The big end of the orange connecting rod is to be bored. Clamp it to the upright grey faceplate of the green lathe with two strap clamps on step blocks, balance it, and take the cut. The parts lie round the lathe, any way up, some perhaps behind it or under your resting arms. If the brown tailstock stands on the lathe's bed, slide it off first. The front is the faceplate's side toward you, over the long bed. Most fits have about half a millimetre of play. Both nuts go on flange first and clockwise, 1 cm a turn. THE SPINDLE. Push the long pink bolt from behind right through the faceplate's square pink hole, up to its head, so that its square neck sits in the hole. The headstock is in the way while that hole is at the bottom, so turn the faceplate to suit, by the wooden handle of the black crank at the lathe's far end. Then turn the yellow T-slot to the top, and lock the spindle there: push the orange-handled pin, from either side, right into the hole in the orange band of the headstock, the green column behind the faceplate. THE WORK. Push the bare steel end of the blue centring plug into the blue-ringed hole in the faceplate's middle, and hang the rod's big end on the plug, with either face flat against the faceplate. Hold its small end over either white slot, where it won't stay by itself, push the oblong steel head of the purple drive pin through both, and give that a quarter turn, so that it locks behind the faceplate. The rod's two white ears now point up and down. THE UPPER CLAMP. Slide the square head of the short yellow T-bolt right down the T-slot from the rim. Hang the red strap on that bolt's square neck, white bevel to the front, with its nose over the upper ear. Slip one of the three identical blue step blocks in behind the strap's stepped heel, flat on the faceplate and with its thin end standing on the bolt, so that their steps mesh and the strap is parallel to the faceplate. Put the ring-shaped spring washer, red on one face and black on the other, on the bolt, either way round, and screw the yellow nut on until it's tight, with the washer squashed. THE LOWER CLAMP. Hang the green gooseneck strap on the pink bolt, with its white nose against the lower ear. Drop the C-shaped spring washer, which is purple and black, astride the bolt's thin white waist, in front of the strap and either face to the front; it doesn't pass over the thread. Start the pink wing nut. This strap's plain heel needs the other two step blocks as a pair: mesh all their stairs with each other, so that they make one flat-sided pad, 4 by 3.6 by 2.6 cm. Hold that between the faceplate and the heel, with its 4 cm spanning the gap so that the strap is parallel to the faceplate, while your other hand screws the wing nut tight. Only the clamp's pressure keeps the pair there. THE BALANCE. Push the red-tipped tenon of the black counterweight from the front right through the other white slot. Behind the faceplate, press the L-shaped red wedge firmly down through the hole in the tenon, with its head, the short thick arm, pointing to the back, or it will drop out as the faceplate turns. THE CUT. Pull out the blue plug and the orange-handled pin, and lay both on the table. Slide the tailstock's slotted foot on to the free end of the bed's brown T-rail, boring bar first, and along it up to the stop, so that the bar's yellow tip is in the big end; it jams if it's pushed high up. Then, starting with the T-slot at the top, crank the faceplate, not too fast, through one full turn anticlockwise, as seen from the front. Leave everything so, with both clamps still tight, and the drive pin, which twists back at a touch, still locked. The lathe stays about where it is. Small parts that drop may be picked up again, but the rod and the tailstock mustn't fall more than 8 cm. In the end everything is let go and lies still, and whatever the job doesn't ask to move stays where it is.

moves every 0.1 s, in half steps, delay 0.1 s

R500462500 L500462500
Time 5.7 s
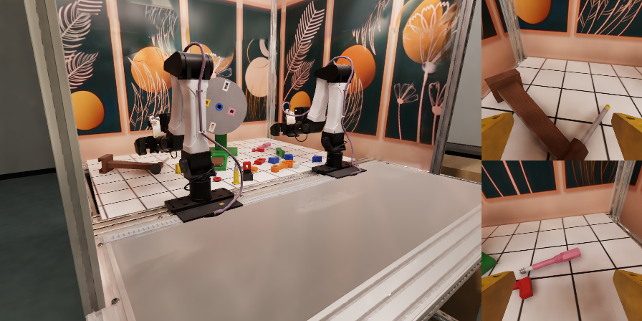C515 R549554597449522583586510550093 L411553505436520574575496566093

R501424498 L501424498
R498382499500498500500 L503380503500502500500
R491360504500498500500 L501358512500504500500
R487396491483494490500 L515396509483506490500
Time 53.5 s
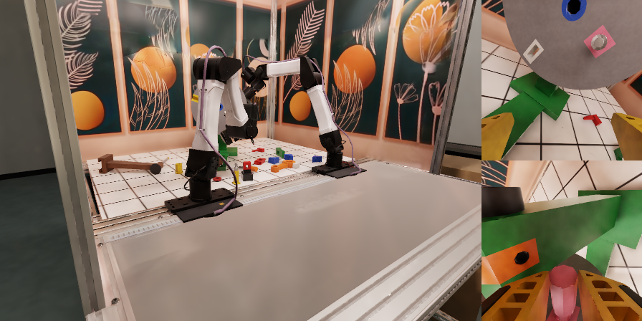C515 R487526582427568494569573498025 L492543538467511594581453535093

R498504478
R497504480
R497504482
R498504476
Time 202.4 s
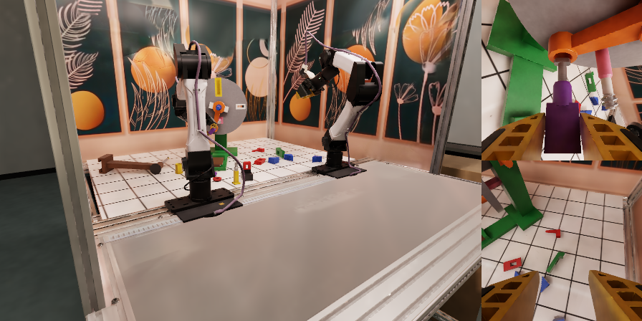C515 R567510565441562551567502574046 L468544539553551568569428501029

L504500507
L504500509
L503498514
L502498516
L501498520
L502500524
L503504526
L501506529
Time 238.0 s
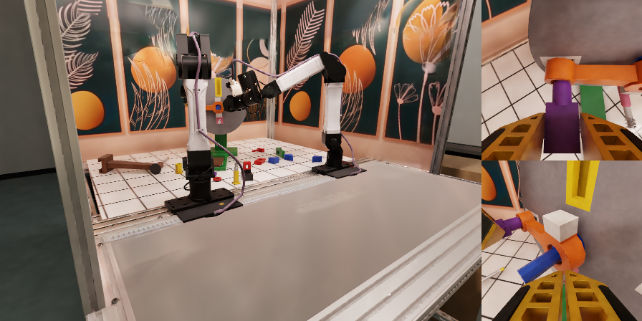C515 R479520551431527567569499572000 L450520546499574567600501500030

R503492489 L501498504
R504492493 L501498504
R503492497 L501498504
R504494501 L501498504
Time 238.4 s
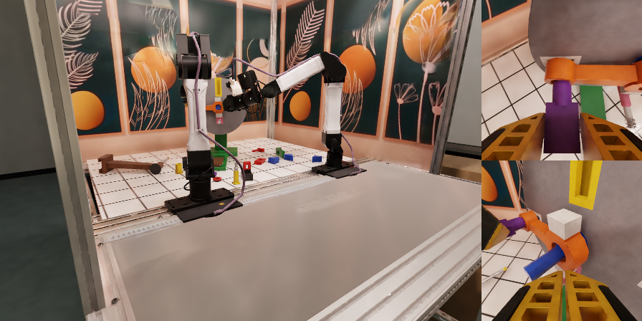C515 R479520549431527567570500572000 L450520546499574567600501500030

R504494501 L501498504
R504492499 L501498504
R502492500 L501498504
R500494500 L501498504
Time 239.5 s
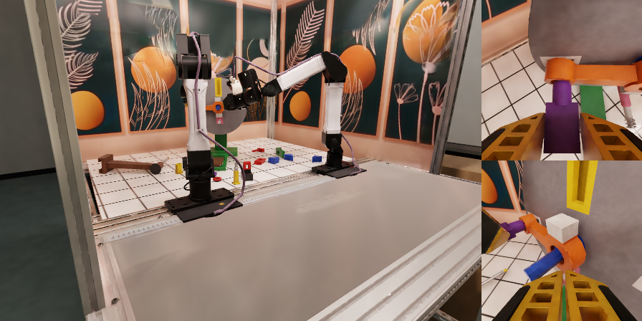C515 R480519549431527567570501571000 L450520546499574567600501500030

R486508516 L501498504
R485510514 L501498504
R487514514 L501498504
R488518509499494496500 L501498504
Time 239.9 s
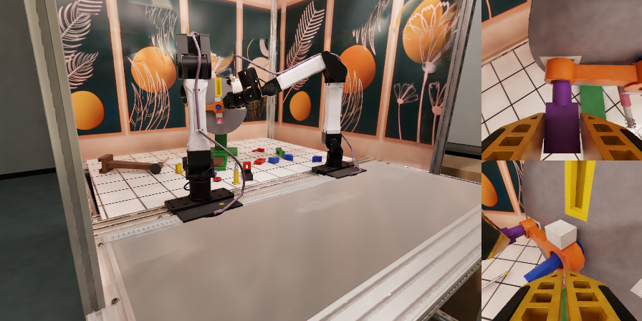C515 R479517550431526568570502571000 L450520546499574567600501500030

R487522507499494494500 L501498504
R487522507499494494500 L501498504
R488520509499496494500 L501498504
R489520507499496496500 L501498504
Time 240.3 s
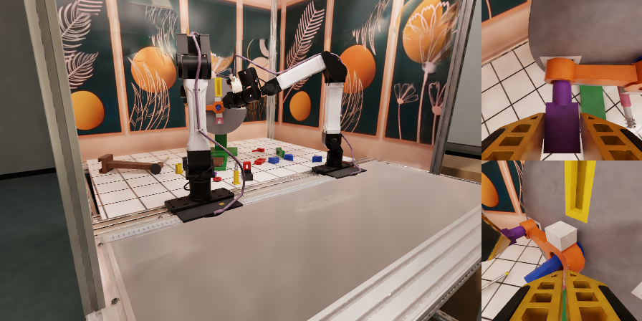C515 R479517551431526567570503571000 L450520546499574567600501500030

R490518502 L501498504
R494516500 L501498504
R496508499 L499498504
L499498504
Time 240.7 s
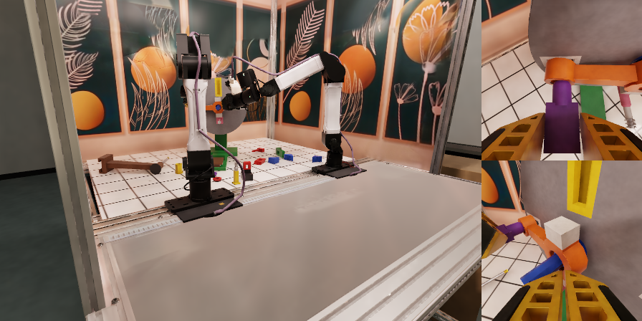C515 R478519551430528566569502573000 L450520546499574567600501500030

L501498504
L501498504
L499498504
L499498504
L499498504
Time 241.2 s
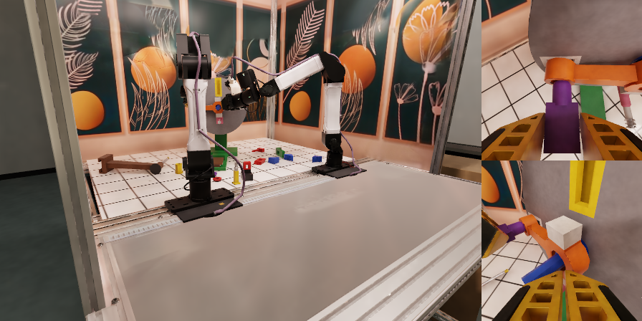C515 R478519551430528565568502573000 L450520546499574567600501500030

R502504501 L501498504
R502504501 L499498504
R506506507501504498500 L499498504
R509506510501506496500 L499498504
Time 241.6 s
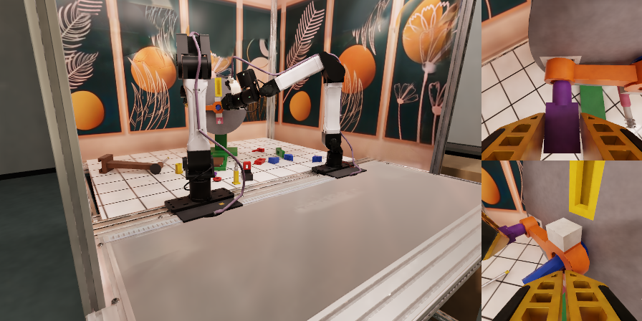C515 R478519551429527566568502573000 L450520546499574567600501500030

R510506516501506496500 L499498504
R513506519503508495500 L499498504
R516506521503510495500 L499498504
R519506526503512495500 L501498504
R519506526503514495500 L499498504
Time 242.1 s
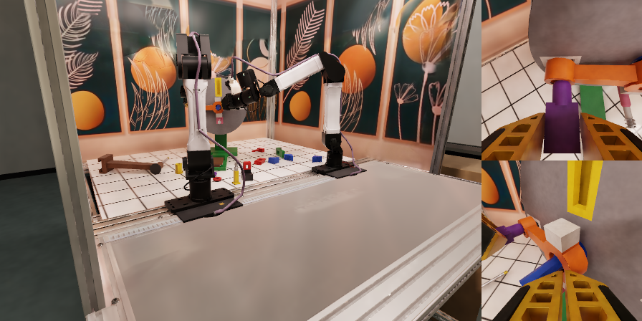C515 R478519552430527566569502573000 L450520546499574567600501500030

R522504531503516495500 L499498504
R524504537503518495500 L499498504
R525504541503518495500 L499498504
R526504545505520497500 L499498504
R526502545503518497500 L499498504
R524502545503518497500 L499498504
R523502548503518497500 L499498504
R523502550503516497500 L499498504
R522502552503516497500 L499498504
R522500552502516500500 L499498502
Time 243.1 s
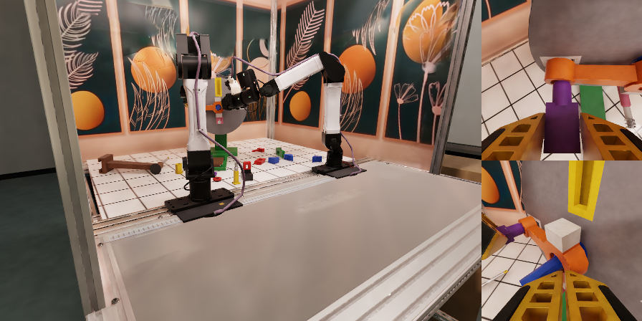C515 R477519552429527565568501573000 L450520546499574567600501500030

R522500552502518500500 L499498502
R524500552504520499500 L499498504
R526500551504520499500 L499498504
R526500551504520499500 L499498504
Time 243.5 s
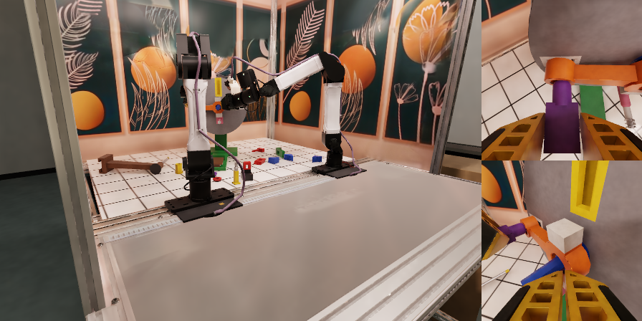C515 R477519552428527564567501574000 L450520546499574567600501500030

R526500551504520499500 L499498502
R526500551504520499500 L499498502
R526500551504520499500 L499498502
R526500553502520500500 L499498502
R529500557504524499500 L496500501503500497490
R532502562504526499500 L496500499502498493490
R537502565504528499500 L498502499503500495490
R541502570505530497500 L501502498
R540502568505530497500
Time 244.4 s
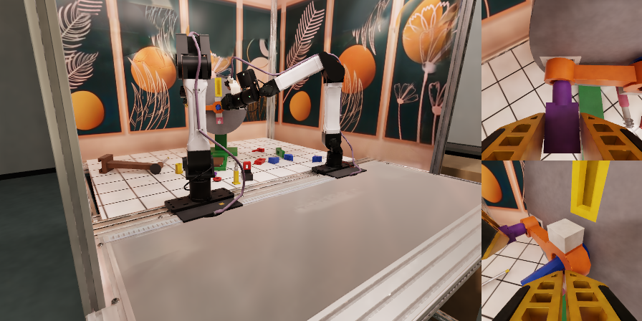C515 R477519552428527564567501575000 L450520546501574567600499500030

R540502568505530497500
R540502568505530497500
R540502568505530497500
R540502568503530497500
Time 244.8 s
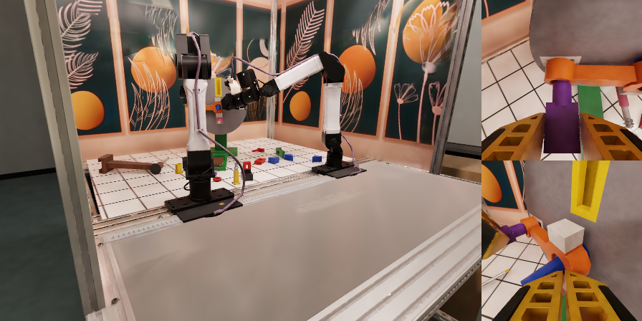C515 R477519552428527564567501575000 L450520546501574567600498500030

R540502568503530497500
R540502568505530497500
R540502568505530497500
R540502568503530497500 L499502494
R540502568503530497500 L499502494
R540502568505530497500 L500502494
R540502568505530497500 L500502494
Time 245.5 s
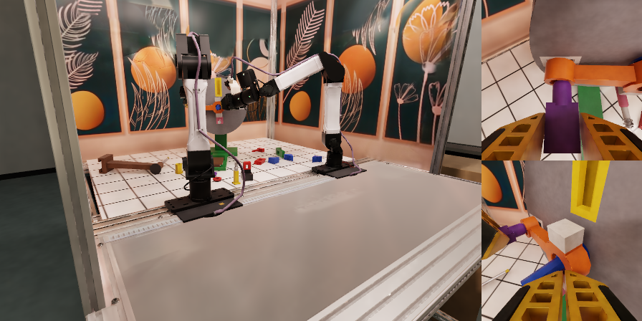C515 R477519552428527564567501575000 L450520546502574568600497500030

R540502568503530497500 L498502492
R540502568503530497500 L498502492
R540502568505530497500 L498500492
R540502568503530497500 L500500492
R540502568503530497500 L498500492
R540502568505530497500 L498502492
R540502568505530497500 L498500490
R540502568503530497500 L499502488
R540502568503530497500 L499502488
R540502568505530497500 L499502490
R540502568505530497500 L499500490
